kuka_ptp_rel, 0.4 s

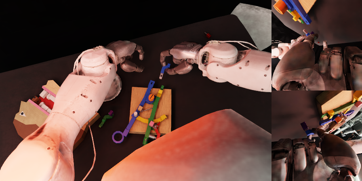R joints 64 -52 5 86 -89 -4 -6, 492 -178 83, 4 47 -88, -99 12 2, 6, tips -46 -86 191, -46 -102 194, -28 -77 96, -8 -81 89, 9 -88 81. L joints 75 -10 -1 47 -91 8 10, 542 -100 93, -17 -47 -87, 95 -32 -1, 28, tips -54 74 195, -51 111 195, -29 79 95, -10 81 92, 9 87 82. Camera 186 62 801, 34 -14 -93, -37 -93 0

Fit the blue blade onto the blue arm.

R: PTP_REL {A1 -2.28, A2 5.15, A3 0.39, A4 -6.34, A5 1.85, A6 -3.25, A7 -0.33}
R: GRIP(0.0)
L: GRIP(29.8)
